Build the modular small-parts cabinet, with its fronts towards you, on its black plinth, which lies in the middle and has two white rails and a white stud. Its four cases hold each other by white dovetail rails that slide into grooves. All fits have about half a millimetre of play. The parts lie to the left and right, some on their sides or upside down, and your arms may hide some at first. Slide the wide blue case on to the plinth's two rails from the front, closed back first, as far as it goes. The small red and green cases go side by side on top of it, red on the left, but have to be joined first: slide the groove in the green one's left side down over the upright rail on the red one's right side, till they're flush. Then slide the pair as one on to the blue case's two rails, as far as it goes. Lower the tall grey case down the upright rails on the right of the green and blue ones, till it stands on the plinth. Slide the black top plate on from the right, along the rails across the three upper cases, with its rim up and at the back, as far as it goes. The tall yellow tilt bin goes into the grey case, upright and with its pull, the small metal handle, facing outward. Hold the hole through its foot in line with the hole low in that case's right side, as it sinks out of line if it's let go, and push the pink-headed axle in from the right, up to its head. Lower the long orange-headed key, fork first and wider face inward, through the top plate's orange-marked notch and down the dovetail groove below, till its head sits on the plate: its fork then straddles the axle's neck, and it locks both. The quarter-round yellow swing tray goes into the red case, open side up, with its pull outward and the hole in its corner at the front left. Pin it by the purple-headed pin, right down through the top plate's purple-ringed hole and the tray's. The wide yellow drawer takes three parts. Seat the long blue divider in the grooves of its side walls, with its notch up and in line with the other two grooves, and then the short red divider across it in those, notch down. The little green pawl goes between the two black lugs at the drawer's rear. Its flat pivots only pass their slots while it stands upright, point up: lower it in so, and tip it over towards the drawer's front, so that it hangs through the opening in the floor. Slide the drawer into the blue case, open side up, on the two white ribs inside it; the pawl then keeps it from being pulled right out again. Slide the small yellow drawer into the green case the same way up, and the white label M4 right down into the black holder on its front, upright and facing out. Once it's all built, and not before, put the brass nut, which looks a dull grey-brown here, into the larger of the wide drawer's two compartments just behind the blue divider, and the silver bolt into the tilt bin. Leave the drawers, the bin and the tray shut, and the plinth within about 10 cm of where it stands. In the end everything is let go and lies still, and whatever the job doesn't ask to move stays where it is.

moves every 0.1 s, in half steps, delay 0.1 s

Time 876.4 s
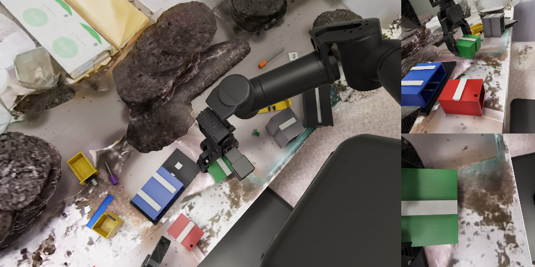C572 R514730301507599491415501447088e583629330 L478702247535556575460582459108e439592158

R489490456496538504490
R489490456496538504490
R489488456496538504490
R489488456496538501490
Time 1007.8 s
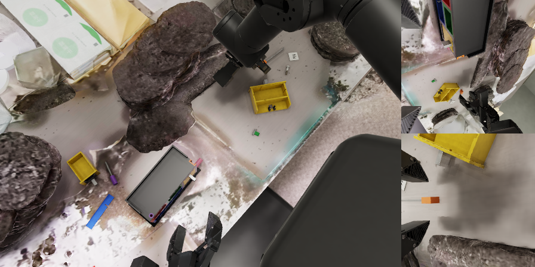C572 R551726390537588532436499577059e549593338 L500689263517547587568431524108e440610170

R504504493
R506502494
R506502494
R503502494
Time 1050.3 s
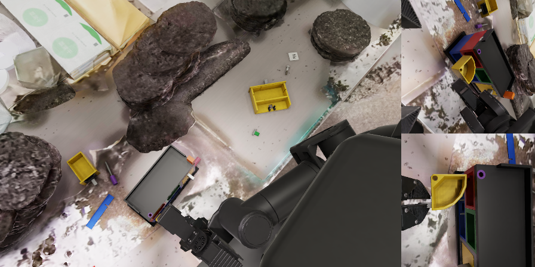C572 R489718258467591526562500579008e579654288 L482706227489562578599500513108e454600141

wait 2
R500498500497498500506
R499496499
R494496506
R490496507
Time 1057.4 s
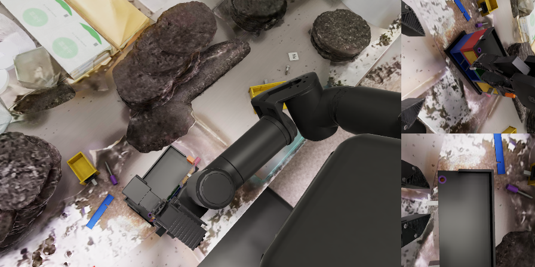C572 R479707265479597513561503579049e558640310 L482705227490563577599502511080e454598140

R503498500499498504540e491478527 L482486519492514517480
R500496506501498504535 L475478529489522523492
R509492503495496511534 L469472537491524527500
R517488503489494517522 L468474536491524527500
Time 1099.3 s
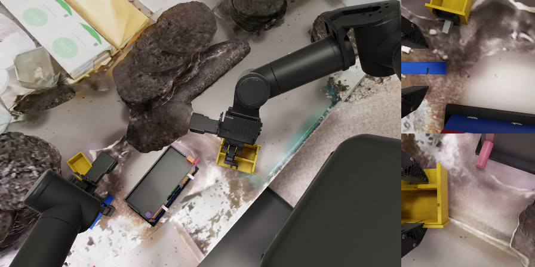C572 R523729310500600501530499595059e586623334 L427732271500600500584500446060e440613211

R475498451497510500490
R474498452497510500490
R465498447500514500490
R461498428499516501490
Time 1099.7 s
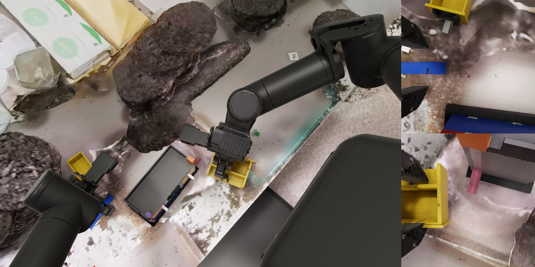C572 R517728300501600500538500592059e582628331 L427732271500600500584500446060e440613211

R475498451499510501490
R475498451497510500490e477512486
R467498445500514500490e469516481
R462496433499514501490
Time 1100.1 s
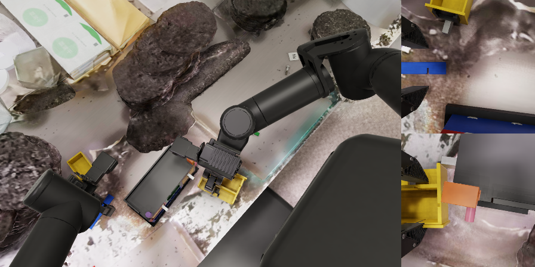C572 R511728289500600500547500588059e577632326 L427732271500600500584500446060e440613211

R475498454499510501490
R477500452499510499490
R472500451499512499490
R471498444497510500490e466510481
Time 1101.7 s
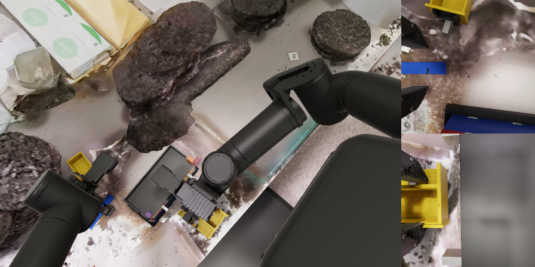C572 R499732270500600500561500579059e563638316 L427732271500600500584500446060e440613211

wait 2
R500506497
R500510497
R501508499499500499514
R501504499499500499513
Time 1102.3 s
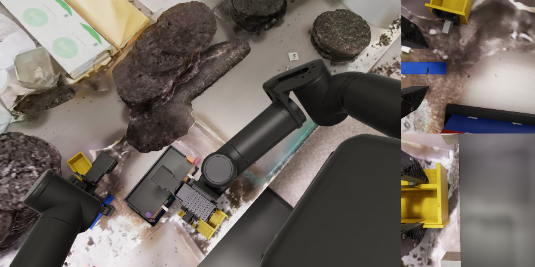C572 R499733269500600499561501579059e563638315 L427732271500600500584500446060e440613211

R501502501500500500511
R500500500500500500505
hold
hold
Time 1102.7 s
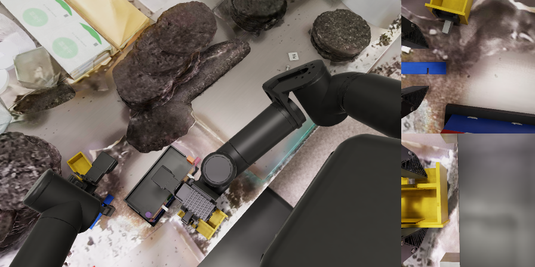C572 R499734269500600499561501579070e563638315 L427732271500600500584500446060e440613211

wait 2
R500492500
R500482500
R499462501
R497444506e495476528
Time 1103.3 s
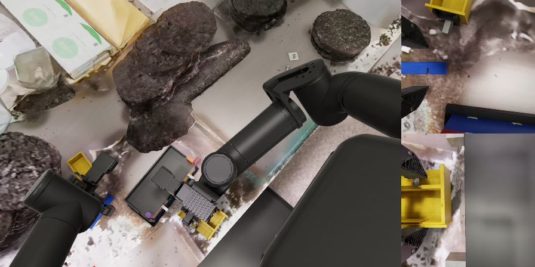C572 R500730268501600499561500579070e563638316 L427732271500600500584500446060e440613211

R494462506e492478523
R494486509
R501500504
hold
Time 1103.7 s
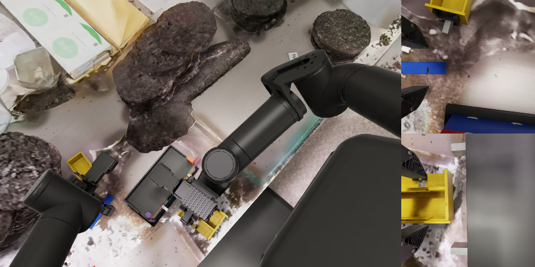C572 R499725269500600499561501579071e563635319 L427732271500600500584500446060e440613211

hold
R500470508503504508500
R502440513504508515500
R502432510503508517500
R502432507502506518493e525474535
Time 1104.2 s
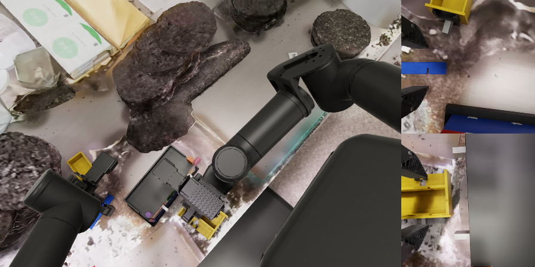C572 R499716271492600502564504577071e567633323 L427732271500600500584500446060e440613211

R503430508502506518493e520468536
R502432513505506518495
R502434513505506518494
R503432508503506517500
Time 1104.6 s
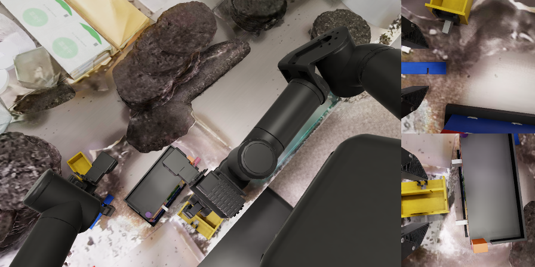C572 R500702273479598505567511574064e572629329 L427732271500600500584500446060e440613211

R503434508503508517500e509472525
R500432508503508517495e505468527
R502428513505506518500
R502432513503506517500
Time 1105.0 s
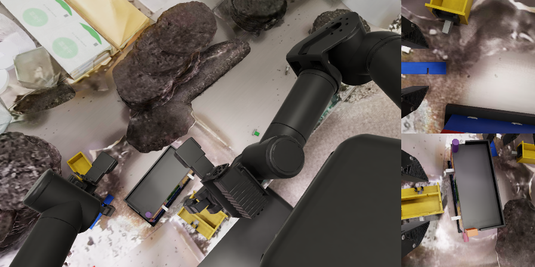C572 R500688276467594509569518570059e575625333 L427732271500600500584500446060e440613211

R504434510503506517495
R500430511505506518500e502474518
R500436508502506516500e482456527
R502462507502502510500
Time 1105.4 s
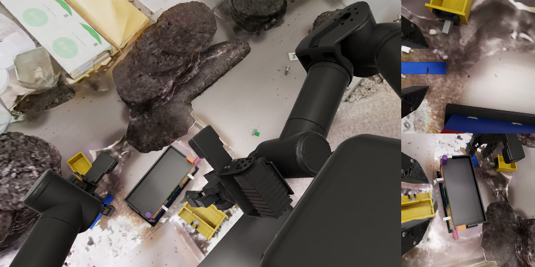C572 R500675277457589513570525567055e576620336 L427732271500600500584500446060e440613211

R500468508503502508495
R502468507503504508500e449440523
R499466504503502508500e437428522
R500472506504500507500
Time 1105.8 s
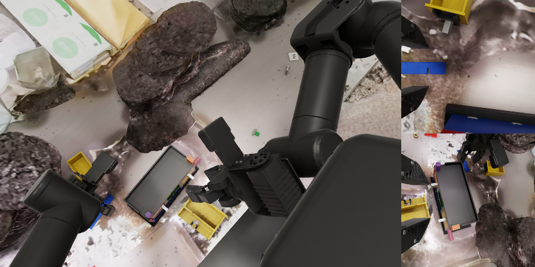C572 R501669279452587515571528565050e570611340 L427732271500600500584500446060e440613211

R499478504503500506500
R500482503503500503500
R500484503503500503500e453452502
R500484503503500506500
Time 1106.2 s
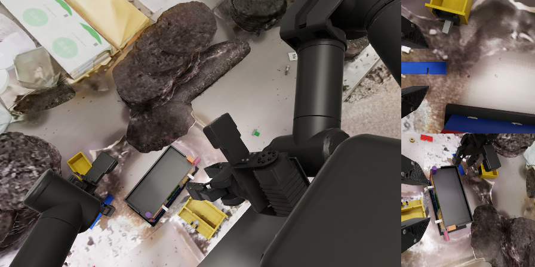C572 R500665280450585517571529564050e561601341 L427732271500600500584500446060e440613211

R500484503
R501488501503500503500
R499492501e472472495
Re496492499
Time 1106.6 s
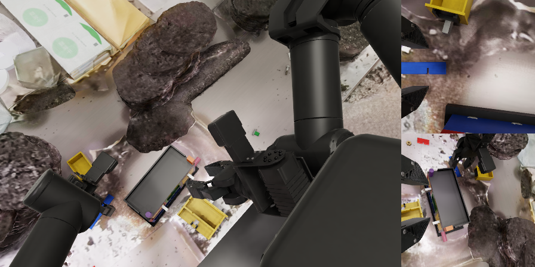C572 R500662280448583518571531564050e555595340 L427732271500600500584500446060e440613211

Re510506504
Re510506504
L501506499500500500480
L501512499500500500480
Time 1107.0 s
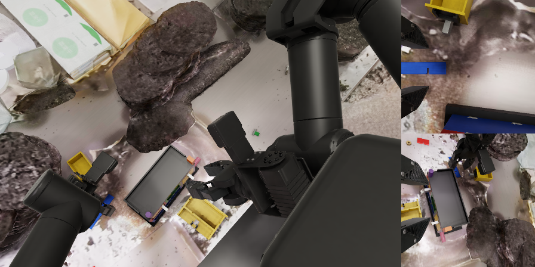C572 R500662280448583518570530564050e553593340 L427732271500600500584500446056e440613211

L501516499499500501484
L500516497499500501494
L500516497
L499518496
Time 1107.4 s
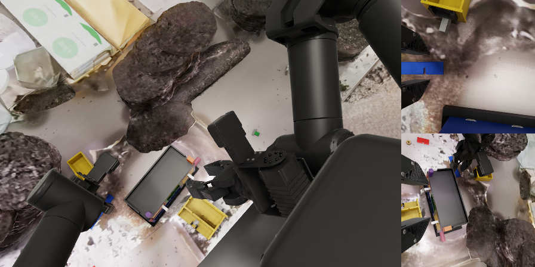C572 R500662280448583518570530564050e553593340 L427735271500600500584500446040e441615212

L501512499
L503506497499500499460
L500502497500500500460
L500502497500500500472
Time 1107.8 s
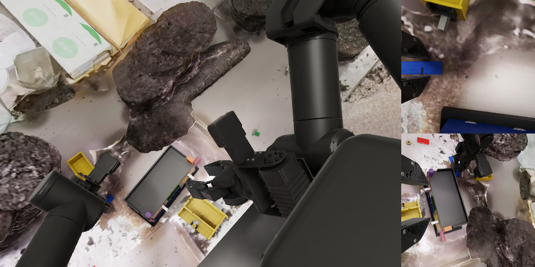C572 R500662280448583518570530564050e553593340 L427736271500600500584500446020e442616212

L500502497500498500480
L500502497500498500480
L503502497500500500480
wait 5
R485526504 L504472499500498497490
R470550510 L508442500501496496490
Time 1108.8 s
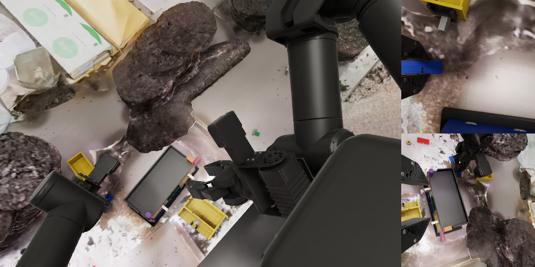C572 R499664280447583518570531564050e553593340 L428735270501600499584499446021e441614211

R473548513 L502440510506498497490
R489524506e486490495 L506438514507498496490
R497506500e480482495 L511432508506496494490
L509422514506494494490
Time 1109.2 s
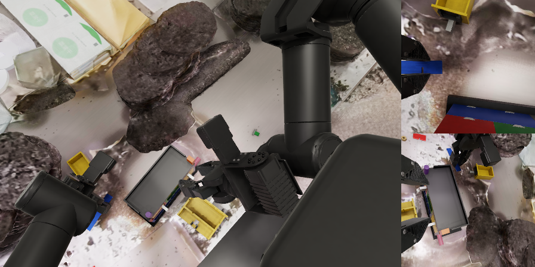C572 R496670282448583518571530564050e552594339 L430722270504600502586498449021e437609206

L504450513504496496490
L503452511506498497490
Re483480495 L511438505506496494490
Re479476493 L510422513506496494490
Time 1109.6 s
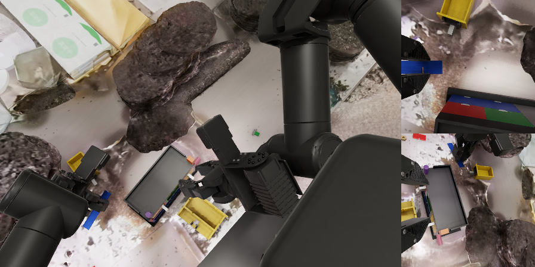C572 R496670282448583518571530564050e550592339 L432712271508600505587496451021e435604202

L504450513506498497490
L506450511506498497490e494490480
L510436504506494494490
Re486482495 L513424513508494494490
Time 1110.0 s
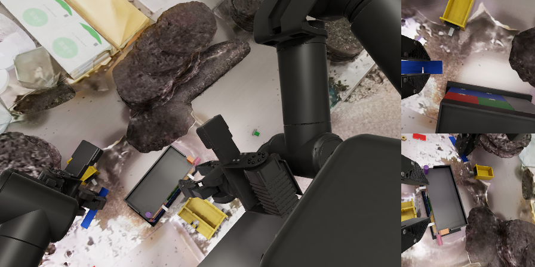C572 R496670282448583518570530564050e547590338 L434700272511599508588494454021e433600198

Re484480493 L504452510506498497490
L506452511506498497490
L513436507504494493490
L512422514507494493490
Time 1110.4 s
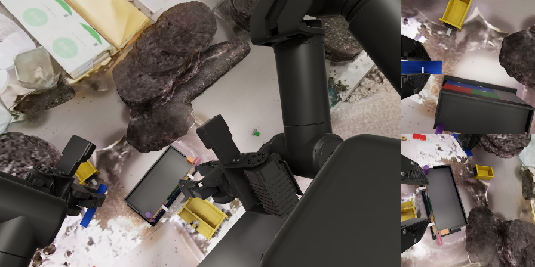C572 R496670282448583518570530564050e545588337 L437689273515598511590491457021e432596194

L503450511506498497490
Re491488497 L514454511507494493490
Re490486496 L528444511510490484490
L526438517512490484490
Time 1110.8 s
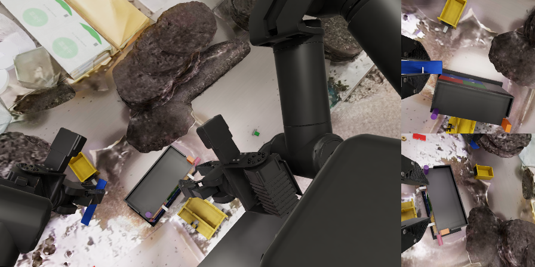C572 R496670282448583518570530564050e545587336 L441678274522596517591487460021e432594191

L533456515512486481490
L546470519515482476490
L551484519517482471490
L551494519515482470490
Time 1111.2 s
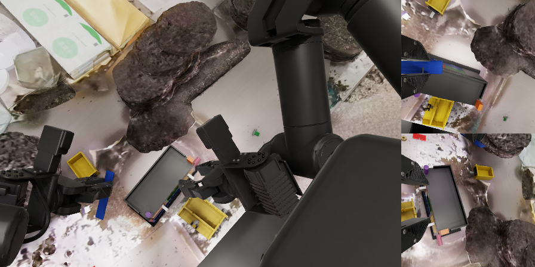C572 R496670282448583518570530564050e544587336 L450672278535589529591475469021e432596185

L551498516514482469490
L548498516514482469490
L546500516512482470490
L548500516511484469490
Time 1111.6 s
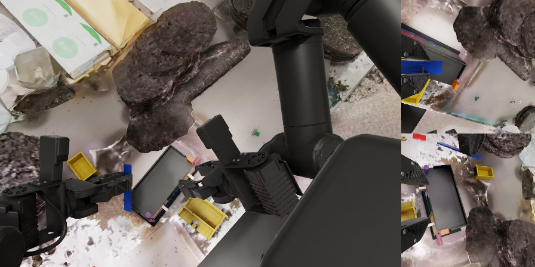C572 R496670282448583518570530564050e544587336 L462671281549576543587457476021e435602179

L548500516509486467490
L548502516509486467490
L548504516509486467490
L548506513508486466490
